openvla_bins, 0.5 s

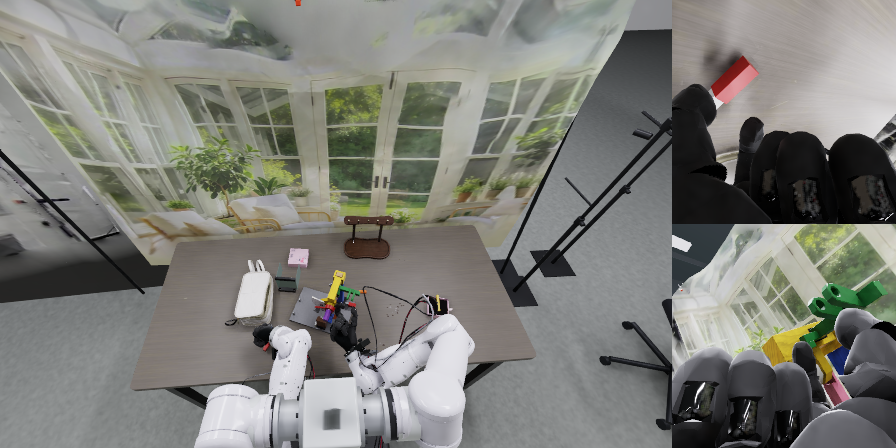R 38 302 1095, 30 -95 12, 94 27 -21, 33, tips -21 -129 207, -9 -165 201, -10 -118 108, 4 -116 106, 15 -113 97. L -277 473 1217, -2 68 73, -89 -35 30, 32, tips -19 137 199, -6 165 188, -8 128 111, 4 125 96, 20 119 86. Camera 1268, -1 -65 -76

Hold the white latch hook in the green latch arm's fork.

128 128 128 128 128 128 92 128 128 128 128 128 128 128 128 128 128 128 128 128 128 128 128 135 136 128 128 128 91 128 128 128 128 128 128 128 128 128 128 128 128 128 128 128
